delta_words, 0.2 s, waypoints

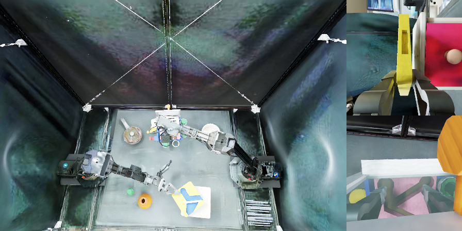R -41 1069 447, 11 93 36, 99 -12 3, 57. L 21 1105 50, 94 -1 -34, 1 100 0, 18. Camera 1241, -1 91 41, 100 1 0

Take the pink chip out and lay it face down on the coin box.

R tipaway 0 open 1 L left 1 down 13 near 2 tipaway 0 close 14
